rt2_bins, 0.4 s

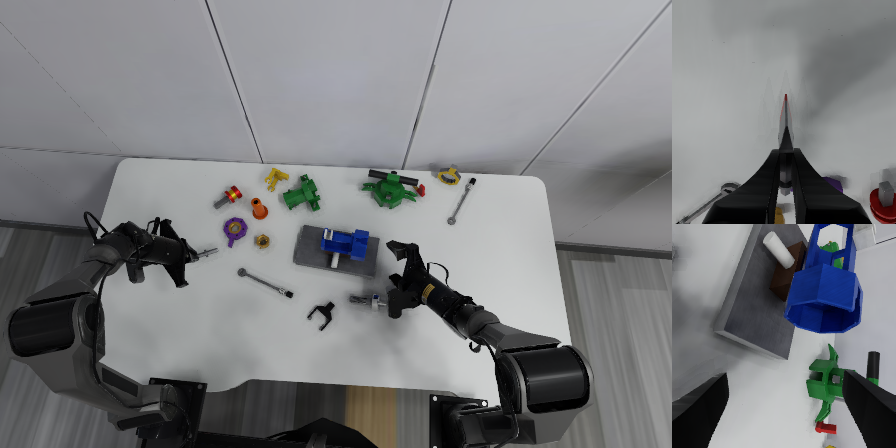R 328 -160 82, 64 51 -58, 60 15 79, 88. L 328 330 45, 18 -22 -96, 91 41 8, 10. Camera 58 -45 958, 38 3 -92, 5 -100 -1

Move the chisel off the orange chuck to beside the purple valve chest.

0 128 128 128 128 128 128 27 128 128 126 128 129 130 255
